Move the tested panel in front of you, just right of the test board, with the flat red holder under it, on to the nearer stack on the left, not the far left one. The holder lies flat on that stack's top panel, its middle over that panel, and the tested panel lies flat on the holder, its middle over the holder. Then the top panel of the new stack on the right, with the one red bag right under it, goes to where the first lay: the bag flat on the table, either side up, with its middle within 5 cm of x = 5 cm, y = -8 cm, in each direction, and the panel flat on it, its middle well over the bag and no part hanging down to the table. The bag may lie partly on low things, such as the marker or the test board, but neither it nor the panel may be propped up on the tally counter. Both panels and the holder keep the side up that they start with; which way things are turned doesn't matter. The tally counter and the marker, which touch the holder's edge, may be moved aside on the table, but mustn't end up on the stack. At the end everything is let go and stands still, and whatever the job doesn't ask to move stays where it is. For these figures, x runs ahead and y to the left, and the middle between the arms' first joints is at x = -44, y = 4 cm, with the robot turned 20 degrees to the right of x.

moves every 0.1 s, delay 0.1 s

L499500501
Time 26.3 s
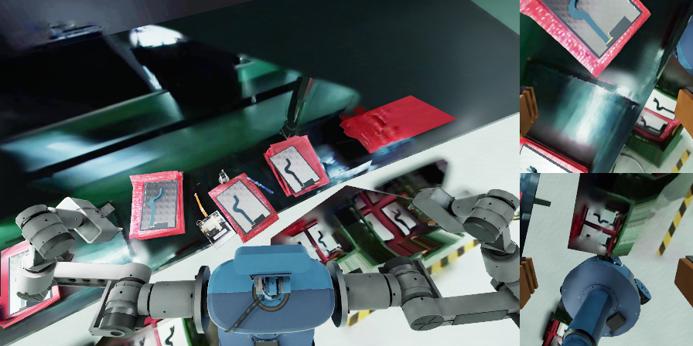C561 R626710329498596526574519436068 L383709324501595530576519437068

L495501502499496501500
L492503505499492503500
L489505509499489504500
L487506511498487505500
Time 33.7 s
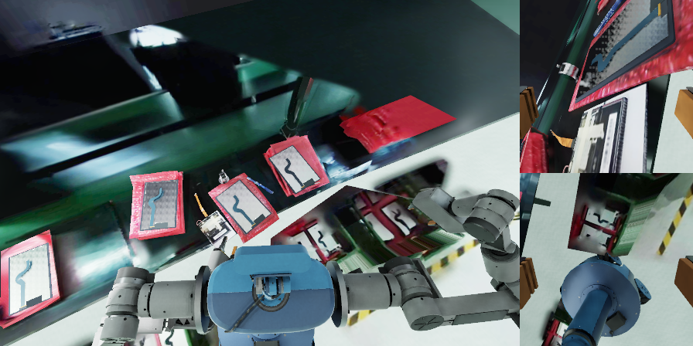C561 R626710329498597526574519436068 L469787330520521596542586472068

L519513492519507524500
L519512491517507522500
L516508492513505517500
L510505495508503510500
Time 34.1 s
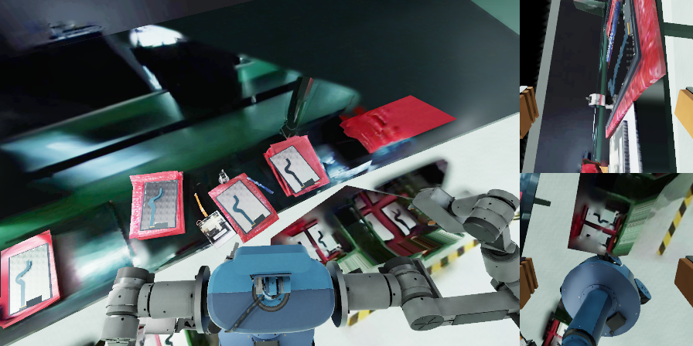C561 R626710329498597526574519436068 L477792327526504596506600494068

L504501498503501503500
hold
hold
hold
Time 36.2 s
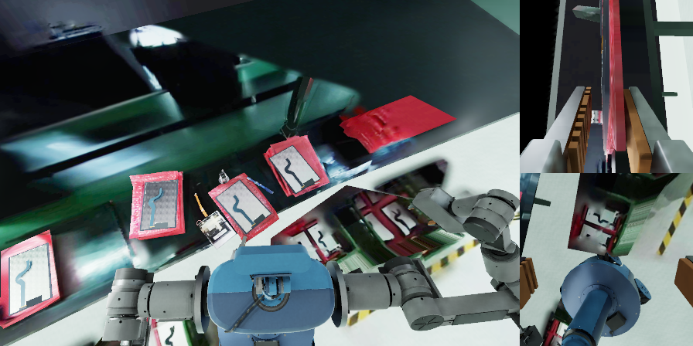C561 R626710329498597526574519436068 L482800338527500596501600499009

hold
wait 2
L502500496
L505500492
L507500491
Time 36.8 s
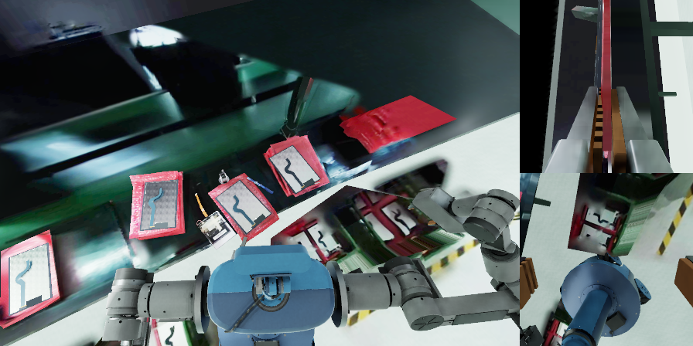C561 R626710329498597526574519436068 L483800338527500596501600499003

L507500491
L506500491
L506500490
L506496492
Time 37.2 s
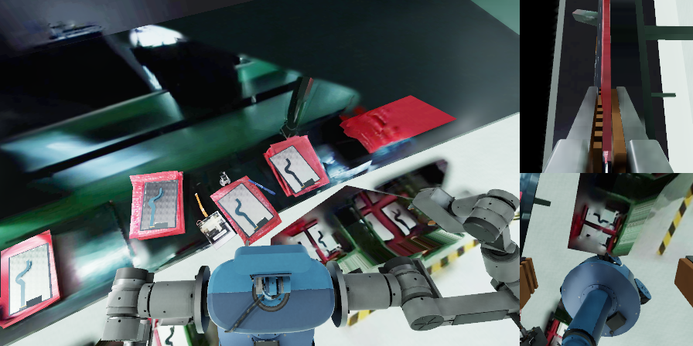C561 R626710329498597526574519436068 L486800334527500596501600499003

L505492493
L502490496
L501487499
L500486500
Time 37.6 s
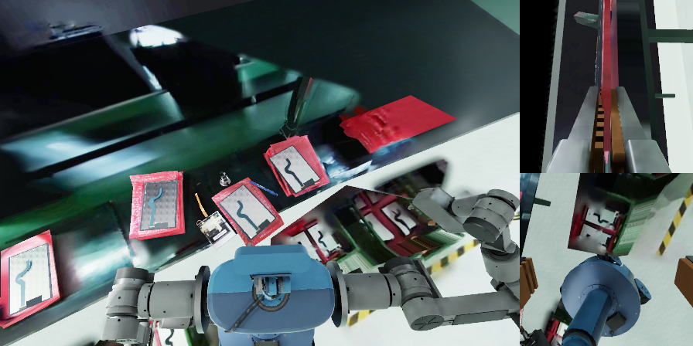C561 R626710329498597526574519436068 L488797331527501596501600499002

L500487500
L500487500
L500486500
L500487500
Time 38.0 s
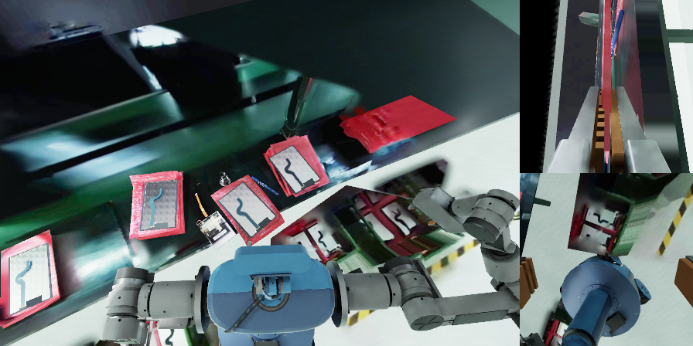C561 R626710329498597526574519436068 L488791331528501596501600499002

L500487500
L499487500
L499487500
L500492500
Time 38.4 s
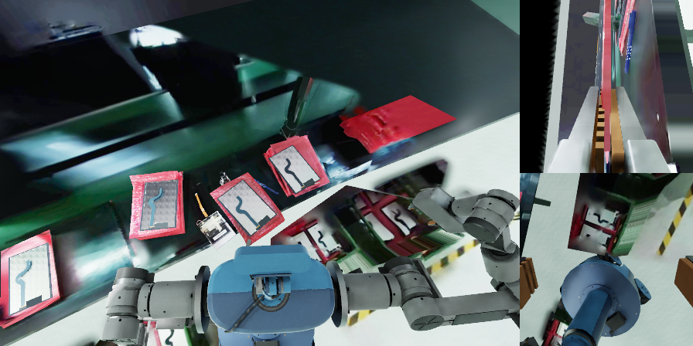C561 R626710329498597526574519436068 L488785331528501596501600499002

L500498500
hold
hold
L497499497501501501499
L488497491502504502499
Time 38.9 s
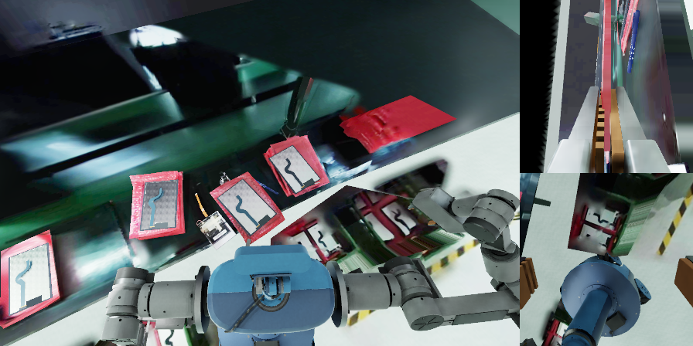C561 R626710329498597526574519436068 L487784331528500596501600499002

L479494484504507502499
L476492480505509503499
L479492481505508503499
L486494487503506502499
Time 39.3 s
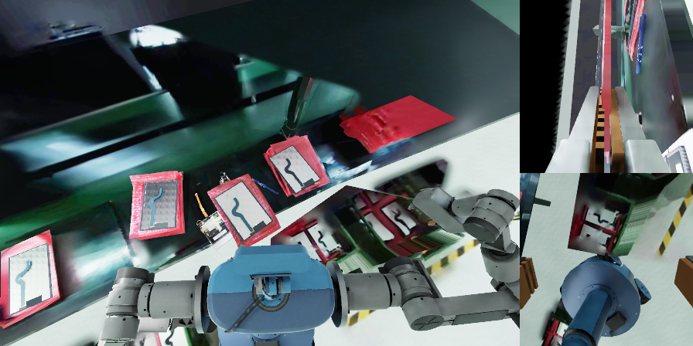C561 R626710329498597526574519436068 L480781324538496593498600505002

L494498494
L498500499
hold
hold
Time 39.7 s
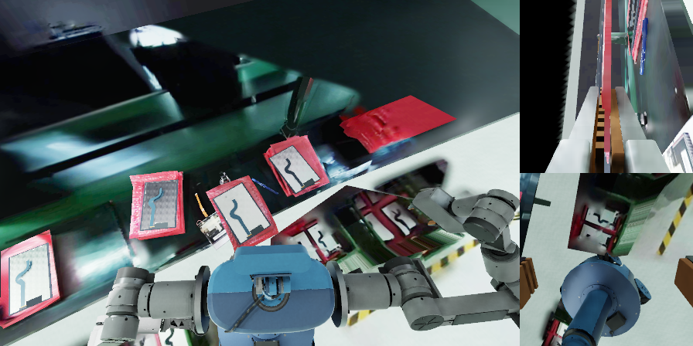C561 R626710329498597526574519436068 L477780322541495591497600507002

hold
L485501503500496500499
L448500512499489498499
L410496519498481496499
L392490518500477497499
L401484513502480498499
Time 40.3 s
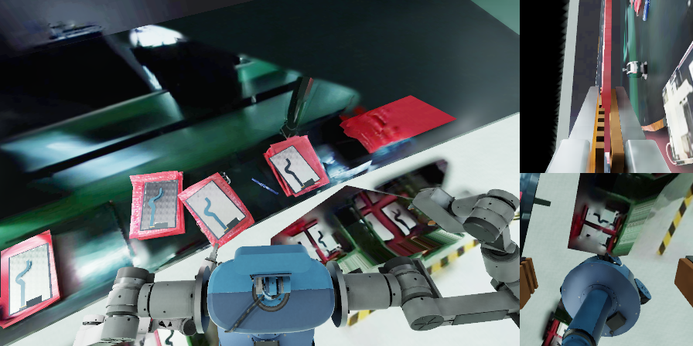C561 R626710329498597526574519436068 L449778326521495598501600505002

L435486507502487499499
L475494502501495500499
L495499500
hold
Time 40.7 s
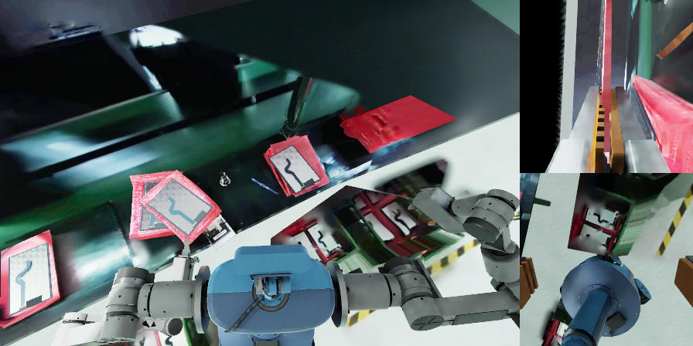C561 R626710329498597526574519436068 L427774328505493600502600507002

hold
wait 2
L497501500
L488504502500503500499
L476506504500506501499
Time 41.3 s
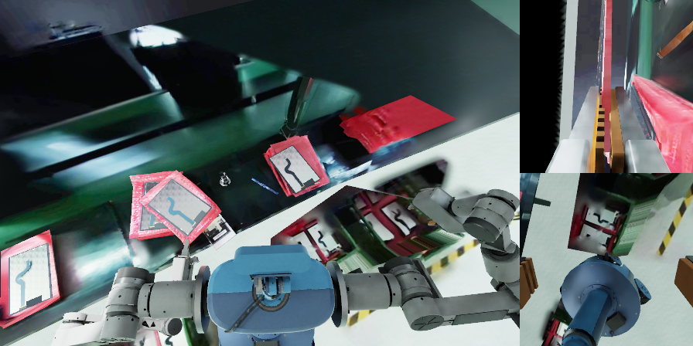C561 R626710329498597526574519436068 L426774328506493600503600507002

L465507506499506502499
L456506507498506502499
L452502508497506502499
L453498508496505503499
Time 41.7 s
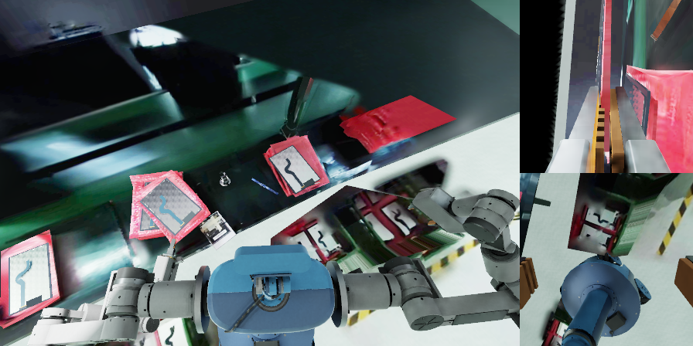C561 R626710329498597526574519436068 L410777330515495599503600504002

L457496507496504503499
L465495506497503502499
L478495504
L492498501
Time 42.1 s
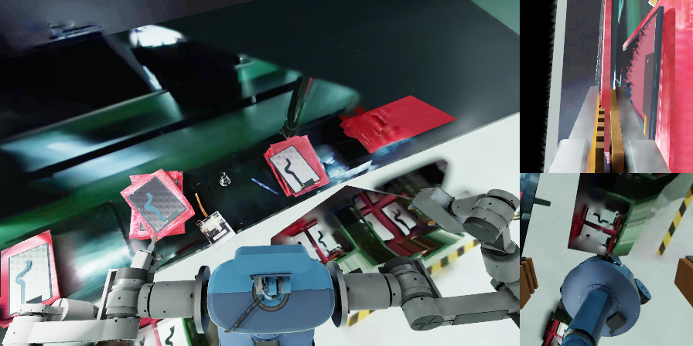C561 R626710329498597526574519436068 L393776332520501598501600499002

hold
hold
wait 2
L499507500
L500521500
